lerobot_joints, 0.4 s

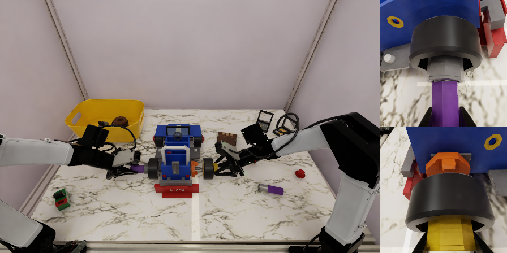R joints 27 106 53 -3 -54 -44, 282 -108 58, -7 87 -49, 99 2 -10, 39. L joints -19 86 38 -9 38 65, 278 206 59, 23 -70 -67, -96 -4 -29, 28. Camera -161 -1 647, 76 0 -65, 0 -100 1
{"right_j1.pos": 27.2, "right_j2.pos": 106.5, "right_j3.pos": 52.7, "right_j4.pos": -2.7, "right_j5.pos": -54.2, "right_j6.pos": -43.6, "right_grip.pos": 41, "left_j1.pos": -18.7, "left_j2.pos": 86.3, "left_j3.pos": 38.1, "left_j4.pos": -9.0, "left_j5.pos": 37.7, "left_j6.pos": 65.5, "left_grip.pos": 30}

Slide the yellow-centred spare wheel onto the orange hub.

{"right_j1.pos": 29.1, "right_j2.pos": 107.3, "right_j3.pos": 53.5, "right_j4.pos": -0.5, "right_j5.pos": -52.6, "right_j6.pos": -41.3, "right_grip.pos": 0, "left_j1.pos": -18.7, "left_j2.pos": 86.3, "left_j3.pos": 38.1, "left_j4.pos": -9.0, "left_j5.pos": 37.7, "left_j6.pos": 65.5, "left_grip.pos": 0}
